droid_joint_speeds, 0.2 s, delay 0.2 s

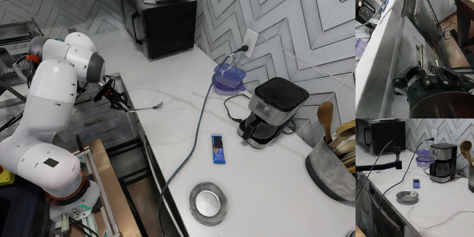R joints 37 46 33 -102 -61 87 32, 354 372 -122, 38 -73 -57, -77 9 -63, 24. Camera 229 -419 651, 35 55 -76, 84 -54 0

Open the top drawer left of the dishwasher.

[-0.12, -0.03, -0.08, -0.21, -0.10, 0.18, 0.05, 0.71]
